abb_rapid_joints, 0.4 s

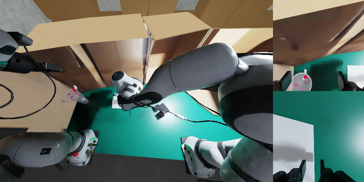R joints 36 34 23 -109 -19 139 55, 330 123 39, 0 0 -100, 26 -97 0, 32. L joints 3 -64 8 -160 3 123 6, 347 460 392, 48 -1 -88, 0 -100 2, 89. Camera 84 3 708, 45 5 -89, 6 -100 -2
T_ROB_R: MoveAbsJ [36.2,34.1,23.1,-109.2,-18.6,139.3,54.5], vmax, fine, tool0;
T_ROB_R: g_MoveTo 31.8;
T_ROB_L: MoveAbsJ [2.5,-64.1,7.6,-159.7,3.4,123.3,5.5], vmax, fine, tool0;
T_ROB_L: g_MoveTo 88.9;

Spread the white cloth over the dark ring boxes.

T_ROB_R: MoveAbsJ [36.6,34.9,22.9,-108.5,-19.2,139.2,56.0], vmax, fine, tool0;
T_ROB_R: g_MoveTo 32.0;
T_ROB_L: g_MoveTo 89.6;
